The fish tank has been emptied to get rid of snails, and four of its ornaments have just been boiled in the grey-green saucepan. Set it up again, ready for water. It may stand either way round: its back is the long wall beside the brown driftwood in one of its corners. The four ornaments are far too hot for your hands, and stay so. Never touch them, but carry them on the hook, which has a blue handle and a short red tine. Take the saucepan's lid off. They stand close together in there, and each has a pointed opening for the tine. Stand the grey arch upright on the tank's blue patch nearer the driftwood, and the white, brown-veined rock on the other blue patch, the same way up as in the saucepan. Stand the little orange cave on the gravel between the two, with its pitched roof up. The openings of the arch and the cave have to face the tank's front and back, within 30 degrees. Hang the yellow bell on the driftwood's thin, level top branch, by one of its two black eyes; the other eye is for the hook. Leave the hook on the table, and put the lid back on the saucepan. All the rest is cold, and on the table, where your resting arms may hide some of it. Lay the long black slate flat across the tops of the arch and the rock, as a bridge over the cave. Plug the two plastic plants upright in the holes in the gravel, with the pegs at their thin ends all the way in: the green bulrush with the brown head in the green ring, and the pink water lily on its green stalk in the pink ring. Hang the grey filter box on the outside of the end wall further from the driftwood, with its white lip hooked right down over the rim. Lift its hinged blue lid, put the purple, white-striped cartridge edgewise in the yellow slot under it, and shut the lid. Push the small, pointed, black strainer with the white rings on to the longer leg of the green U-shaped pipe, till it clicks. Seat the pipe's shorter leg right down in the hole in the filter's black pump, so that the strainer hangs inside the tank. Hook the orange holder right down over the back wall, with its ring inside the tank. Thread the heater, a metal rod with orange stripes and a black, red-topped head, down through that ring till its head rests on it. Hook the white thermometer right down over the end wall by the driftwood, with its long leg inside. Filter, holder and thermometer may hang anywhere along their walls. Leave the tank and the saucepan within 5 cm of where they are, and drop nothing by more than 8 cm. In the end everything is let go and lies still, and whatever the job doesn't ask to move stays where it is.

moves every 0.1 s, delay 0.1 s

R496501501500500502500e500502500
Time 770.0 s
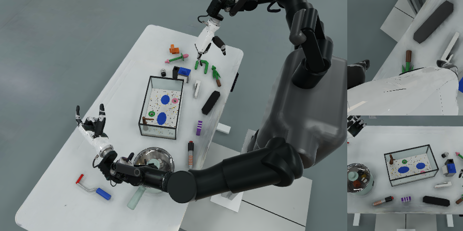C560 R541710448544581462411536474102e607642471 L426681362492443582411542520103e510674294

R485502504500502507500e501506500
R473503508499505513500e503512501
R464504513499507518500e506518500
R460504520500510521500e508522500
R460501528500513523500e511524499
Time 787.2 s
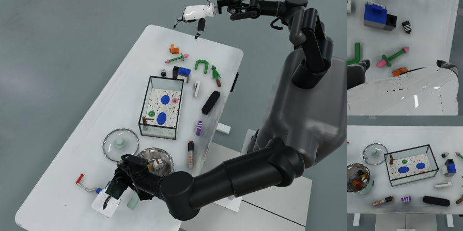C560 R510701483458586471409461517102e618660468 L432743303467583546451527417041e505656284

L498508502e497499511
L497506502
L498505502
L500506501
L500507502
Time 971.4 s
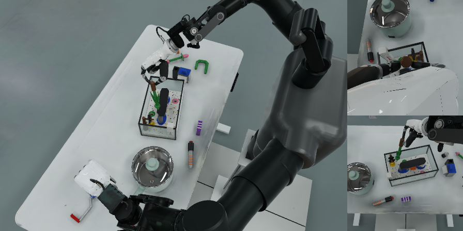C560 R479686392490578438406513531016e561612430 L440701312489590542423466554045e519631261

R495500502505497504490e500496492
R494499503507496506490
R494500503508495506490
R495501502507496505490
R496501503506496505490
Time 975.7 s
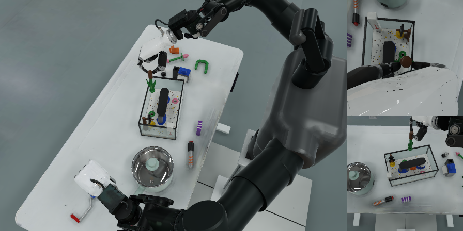C560 R476683403490589456401492508016e564623445 L440701312489590542423466554045e519631261

hold
R500501497e499502499
R501506492501497500490e497507500
R503512485501494499490e494515500
R506518478501492498490e492523500
R506521476501491498490e491530500
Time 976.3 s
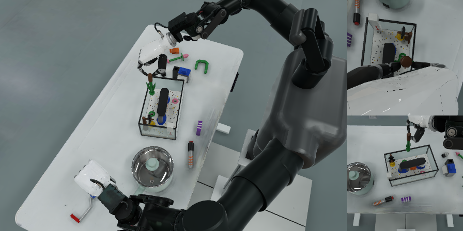C560 R476685399492590457400492502016e562628445 L440701312489590542423466554045e519631261

R506523475500491498490e491536499
R505524477499492499490e493542498
R504524481499494500490e495545497
R503525487499496500490e498548496
R501525493498499499490e502549494
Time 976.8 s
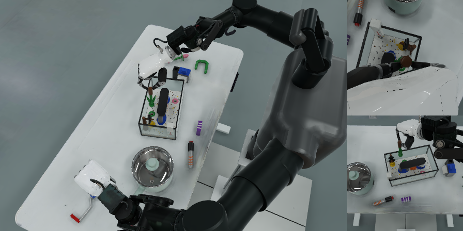C560 R476692389495590457401489488016e560646445 L440701312489590542423466554045e519631261

R500525501497502499490e505549492
R499526509498505499490e508547491
R501529515498507497490e511544490
R502529519498508496490e512539489
R504529520499509496490e512533490
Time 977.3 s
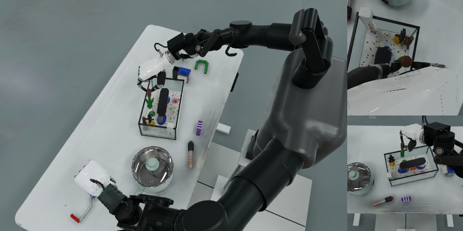C560 R474701395490589456401487497016e563668441 L440701312489590542423466554045e519631261

R505526519499508496490e511526491
R506520514499506496490e509519492
R505514507499503497490e505511495
R502507500e502505497
R501502498
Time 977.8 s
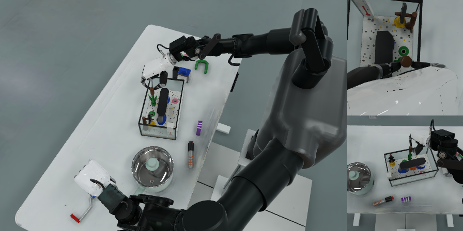C560 R476710404489589456401492508016e567679438 L440701312489590542423466554045e519631261

R500500497
R500500498
R500500498
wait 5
R498501495
R497503490
R496503488
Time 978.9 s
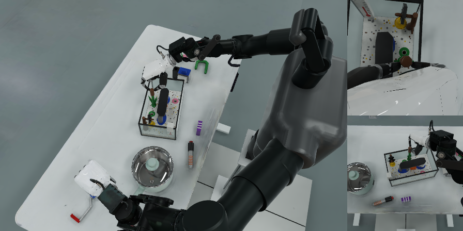C560 R475711402490589456401493508016e567679437 L440701312489590542423466554045e519631261

R496503489
R497501492
R497502493e496494501
R497504494e496493502
R496502499
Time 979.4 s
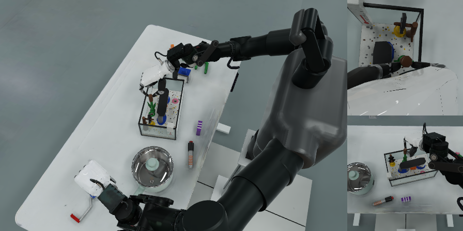C560 R474713397490589455401493507016e565679434 L440701312489590542423466554045e519631261

R497503498
R498502497
R499503498
R499504500
R500504500
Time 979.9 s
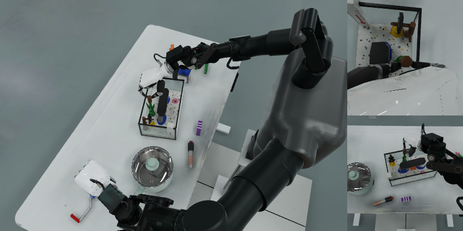C560 R473715397490589456401492508016e564678434 L440701312489590542423466554045e519631261

R500505500e499495504
R500505499e499494505
R499503504
R500503503
R500503502
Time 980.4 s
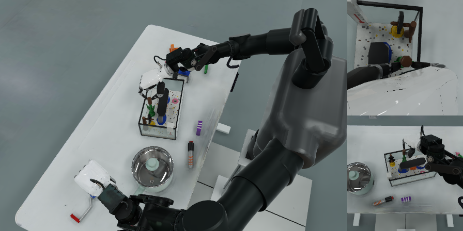C560 R473717396490589456401492507016e564677435 L440701312489590542423466554045e519631261

R500503501
R500504501
R500504501
R501504501e499495504
R501503500e498494505
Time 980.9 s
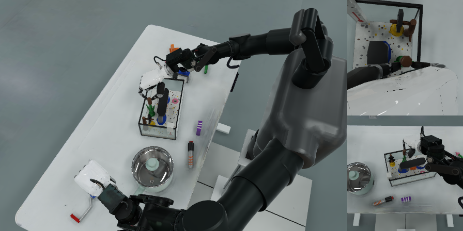C560 R473719396490589456401492508016e564677435 L440701312489590542423466554045e519631261

R499500502
R499501502
R499502502
R500502501
R500503501
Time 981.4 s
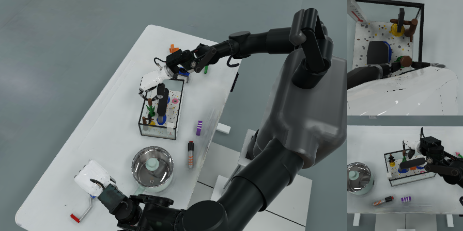C560 R473720396490589456401492507016e564676436 L440701312489590542423466554045e519631261

R500503501
R500502502e499495503
R500502502e499495503
R501502503
R501502502
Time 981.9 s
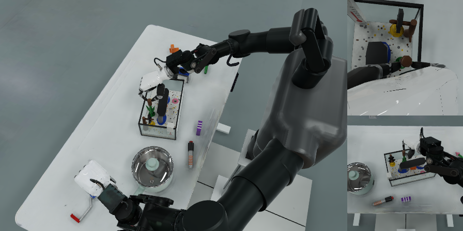C560 R473720396489589455401492507016e563675437 L440701312489590542423466554045e519631261

R501502502
R501502502
R501502502
R501502502
R501502501
R501502501
R501502501
R501502501
R501502501
R501502501
R501502501
R501502501
R501502501
R501502501501501500525
R501502501501501500525
R501502500500500500514
R499497498
R499498499
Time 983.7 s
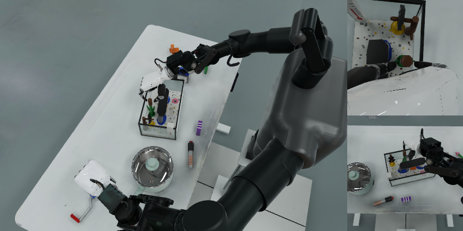C560 R473721397490589456401492508028e564675437 L440701312489590542423466554045e519631261

R499498500
R499498499
R499493499
R499487499
R499484500
R499484500
R500489500
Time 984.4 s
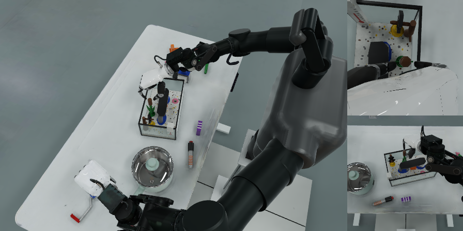C560 R473716396489589456401492508028e563674438 L440701312489590542423466554045e519631261

R500489500
R500486500e496488505
R499483500e495485505
R497481502
R499488501
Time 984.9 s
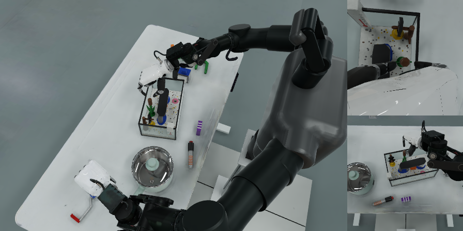C560 R473710396489589456401492508028e562670439 L440701312489590542423466554045e519631261

R500495500
hold
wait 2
R499499500499501500500e500501499
R498499502496502500500e503505500
R498500504492504501500e507513500
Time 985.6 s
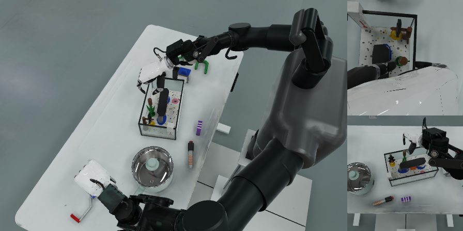C560 R473707397488588455401491509028e562670440 L440701312489590542423466554045e519631261

R497503510489508502500e512520500
R497505516486511502500e516525500
R497507525485513502500e520529499
R499511536484516503500e525531498
R503516548484519503500e529533497
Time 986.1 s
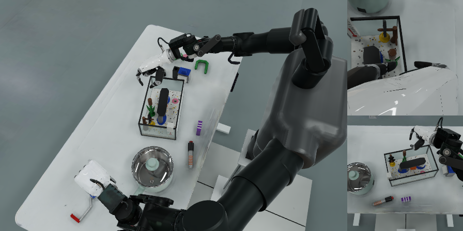C560 R470706407472575440405488529028e569680439 L440701312489590542423466554045e519631261

R509523561485522502500e533533496
R517529571486524501500e535531494
R527535578489526500500e538529492
R537540582491527499500e539525491
R546542582493527498500e538522490
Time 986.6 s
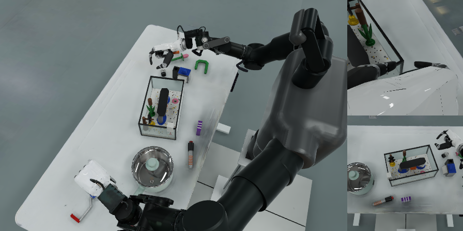C560 R478715444441558444428493569028e585694437 L440701312489590542423466554045e519631261

R554543579496526497500e537518490
R559540570498523496500e534514490
R560536560499520495500e530511490
R553530548499517496500e525508491
R542522534500512497500e519505493
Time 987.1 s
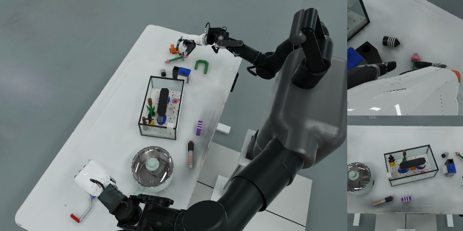C560 R506732481425559470463499593028e601701432 L440701312489590542423466554045e519631261

R527514519500507497500e512503495
R512507506500503499500e505501497
R503503500
R501502499
R501502499
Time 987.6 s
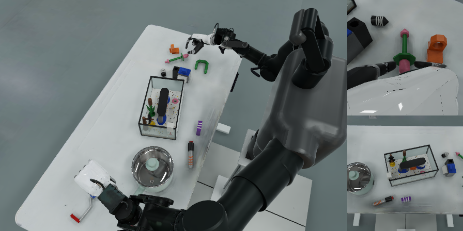C560 R515736488424561477471500596028e605703430 L440701312489590542423466554045e519631261

R501502500
R501502500
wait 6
R499504500500500500505
R498507499500500500505
R497508498
R496506498
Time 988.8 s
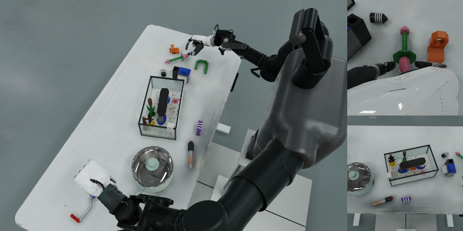C560 R515738488424561477471500596030e605703430 L440701312489590542423466554045e519631261

R496504499
R496503499e502498507
R497503499e503497508
R500503504
R500504501
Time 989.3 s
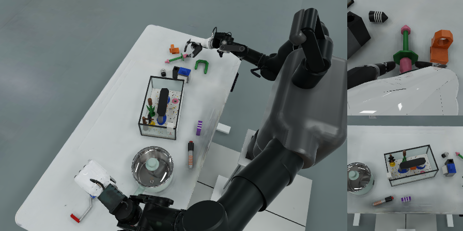C560 R513741487424560477471500596030e605702431 L440701312489590542423466554045e519631261

R499503500
R498503500
R497503500
R497500499
R497500499e502497507
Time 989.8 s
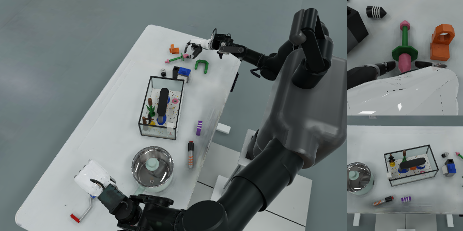C560 R514743487424561477471500596030e605702431 L440701312489590542423466554045e519631261

R497500499e502497508
R501500504
R500501502
R499502501
R498501500
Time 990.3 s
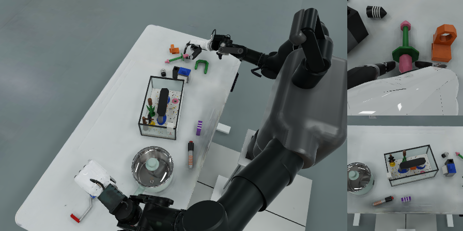C560 R513744487424561477471500596030e606702433 L440701312489590542423466554045e519631261

R498499500
R498500500
R498501500
R497501500e501497506
R497500499e501497507
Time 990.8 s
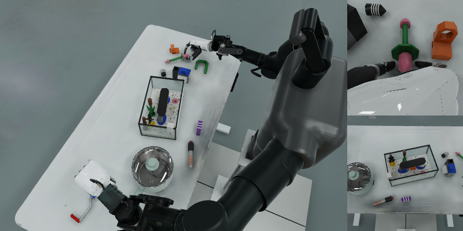C560 R513746486424561477471500596030e606702433 L440701312489590542423466554045e519631261

R500499504
R499499502
R499499501500500500466
R498498501500500500466
R498498501500500500487
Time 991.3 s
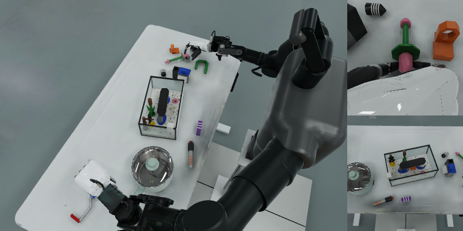C560 R512746487424561477471500596019e606701434 L440701312489590542423466554045e519631261

R499499500500500500487
R500500500500500500487
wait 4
R495492499502497501490e499499503
R480471497509491503490e497495510
R462442491518483506490e493489519
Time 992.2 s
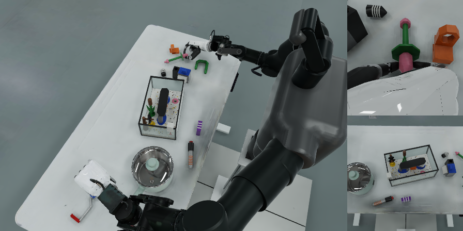C560 R510744486424561476468498595019e606700436 L440701312489590542423466554046e519631261

R451416481526476509490e491483528
R449402467532470510490e489476534
R456399450535467510490e489470537
R469406435538465509490e490464538
R486422426539464507490e492460537
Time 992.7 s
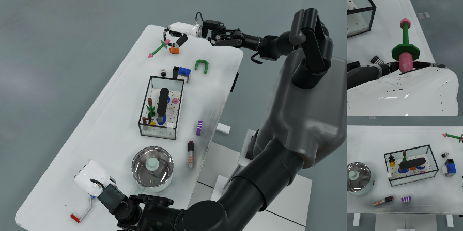C560 R487703466431566471431451553019e602689450 L440701312489590542423466554046e519631261

R503443426538466504490e495457533
R517463432537468501490e498455529
R526480444533472499490e502457524
R531493457529477498490e504460519
R530500470523482498490e506467514
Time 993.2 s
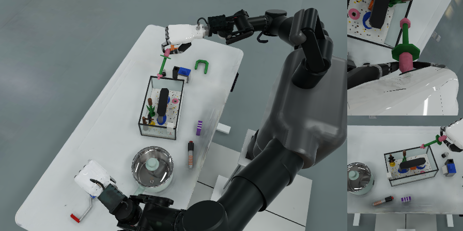C560 R492685429448583481422444472019e601670465 L440701312489590542423466554046e519631261

R525501482517487498490e506475509
R515501492510493499490e504485505
R505499498504497500490e502493502
R501498500
R500498500
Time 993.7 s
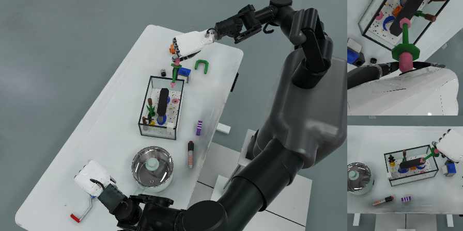C560 R501687422454588490427456449019e603660468 L440701312489590542423466554046e519631261

hold
R499498499
R499498499
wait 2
R500500497e498500500
R499502491503497499490e492496500
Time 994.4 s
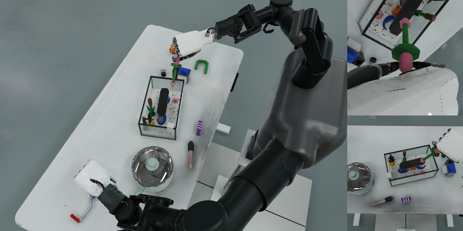C560 R501686422453588491427455449019e602660468 L440701312489590542423466554046e519631261

R499505484507494498490e484490499
R497504480511493498490e477484499
R496504480514492498490e473478497
R495502482516491499490e472473496
R495501488518491500490e473470494
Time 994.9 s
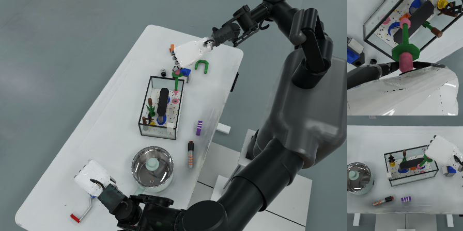C560 R501692414461592501431471434019e594653468 L440701312489590542423466554046e519631261

R495499495520492500490e476468492
R494497502520494501490e479468491
R494495506517496501490e484470491
R494494507514497502490e489476492
R495494505509499502490e493485495
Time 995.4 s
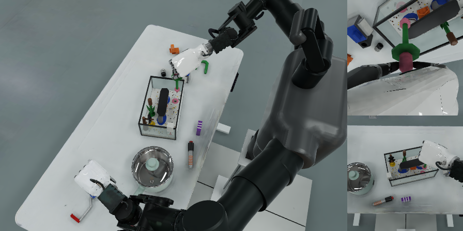C560 R500695414463589526438497422019e584639465 L440701312489590542423466554046e519631261

R497495502503500501490e497494498
hold
hold
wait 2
R498505499501501500490
R496511498502501499490
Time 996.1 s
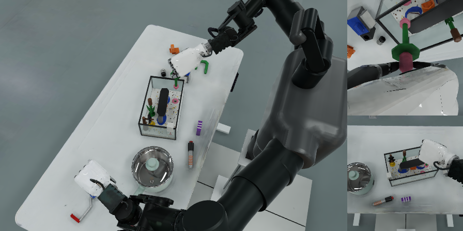C560 R499694415462587530438500421019e582636464 L440701312489590542423466554046e519631261

R496516496502501497490
R496516495502502497490
R497517495502502497490
R499512496e490498493
R498511497502500495490e489493491
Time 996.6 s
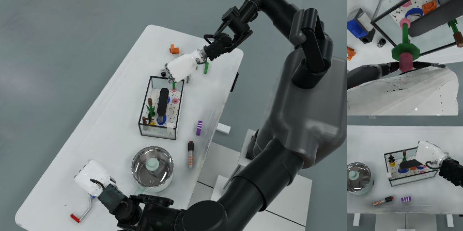C560 R497700414466588534436505424019e576638461 L440701312489590542423466554046e519631261

R493507496503499494490
R494510495504499493490
R496509496503499494490
R496508496502499494490
R496508497503499494490
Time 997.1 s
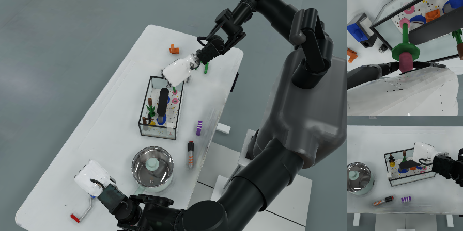C560 R495705412476589537437515424019e571636456 L440701312489590542423466554046e519631261

R496508497503499494490
R496507497502499495490
R496507498502499495490
R498505498502499497490
R498503497
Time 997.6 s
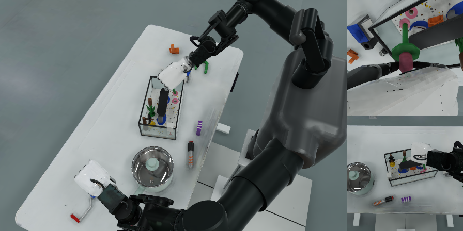C560 R493709412484590540440524424019e566636452 L440701312489590542423466554046e519631261

R498505498501500499490
R498506499501500498490
R499506499
R499505499
R499505499500499498490
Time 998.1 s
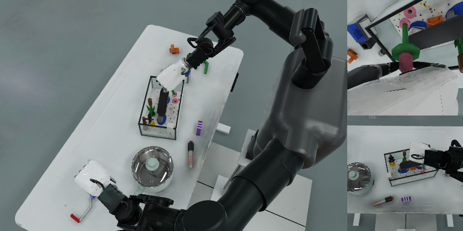C560 R492710411485590541441525424019e564636450 L440701312489590542423466554046e519631261

R500506499
R499505499
R500505499
R500505499501500499490
R500504499
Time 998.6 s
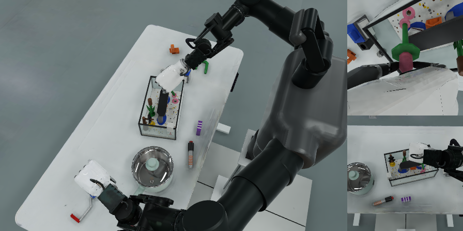C560 R491712411486590541441526423019e563637449 L440701312489590542423466554046e519631261

R500504499
R500504500501500498490
R500505500
R500504499
R500504499
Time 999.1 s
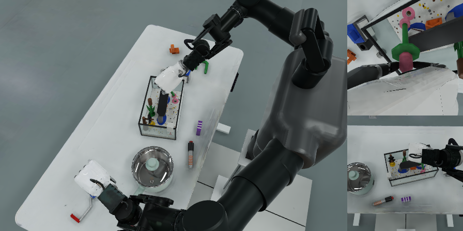C560 R490713411488590542442528424019e562637448 L440701312489590542423466554046e519631261

R500504499
R500505499500499499490
R500504500
R500503500
R501502500
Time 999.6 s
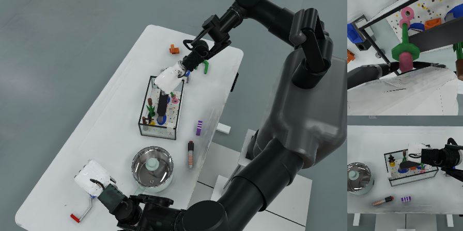C560 R490714411488590542442528423019e562638448 L440701312489590542423466554046e519631261

R501502499
R501502500
R501502500
R501502500
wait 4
R506501502498500505490
R511501505495500511490
